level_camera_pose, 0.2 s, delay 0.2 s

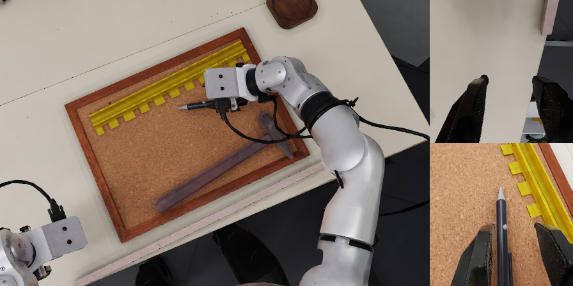R -11 789 262, -72 69 2, -13 -17 98, 36. L -285 734 -33, -7 100 -5, 42 -2 -91, 40. Camera 850, 0 98 21, 100 0 0
R497697316428569502487483598036 L429684242493600495542498409040

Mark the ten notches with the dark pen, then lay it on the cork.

R503686314429570500485484598036
